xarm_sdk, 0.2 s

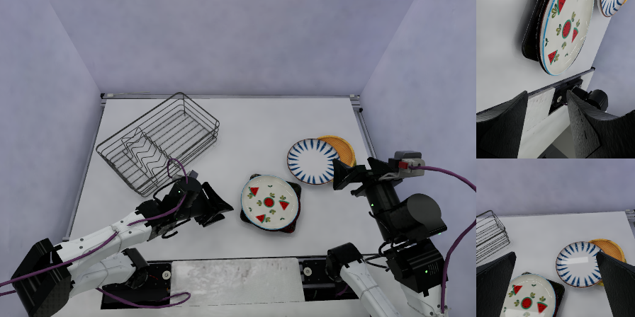R 186 -278 387, 99 12 3, 12 -98 -15, 92. L 165 39 132, 42 -64 -64, 26 -59 76, 44. Camera -154 27 963, 52 -4 -85, -3 -100 2
right.set_servo_cartesian([186.0, -278.0, 387.2, -78.8, -80.9, -94.3])
right.set_gripper_position(850)
left.set_servo_cartesian([165.1, 38.7, 132.0, 130.2, -4.6, 29.0])
left.set_gripper_position(408)

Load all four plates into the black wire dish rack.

left.set_servo_cartesian([170.0, 4.0, 110.3, 127.0, -0.2, 28.6])
left.set_gripper_position(410)
